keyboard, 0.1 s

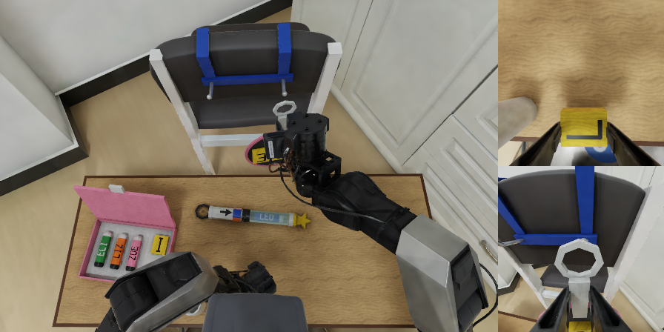R 60 601 363, -16 48 86, 98 1 18, 22. L -54 931 31, 0 100 1, 100 0 3, 52. Camera 1276, -2 91 41, 100 2 0

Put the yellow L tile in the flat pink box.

R> r1 w1 x13 L> x16
